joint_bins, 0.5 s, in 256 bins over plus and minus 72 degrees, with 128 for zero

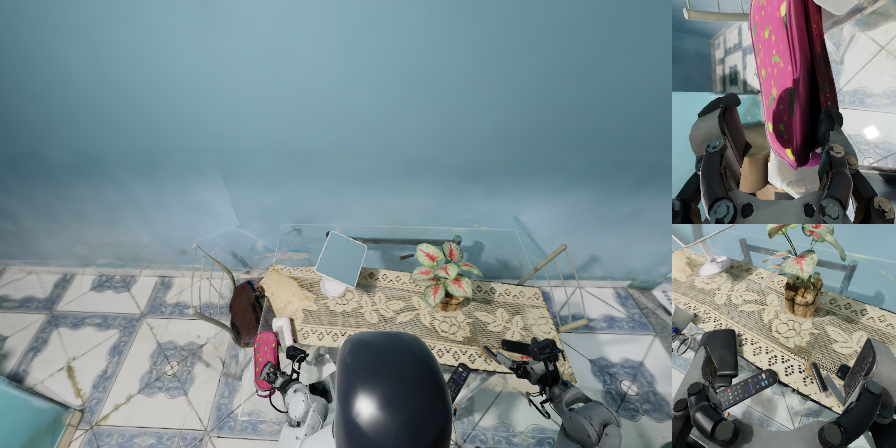R joints -110 -61 147 -118 -18 -43 53, 354 -456 283, 90 35 -26, 35 -94 -3, 120. L joints 102 -92 -73 -112 145 7 -65, 369 299 66, 63 58 -53, -1 -67 -74, 65. Camera -49 47 1281, 68 1 -74, -1 -100 -3

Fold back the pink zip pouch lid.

128 128 128 128 128 128 128 255 129 129 126 124 126 125 127 136
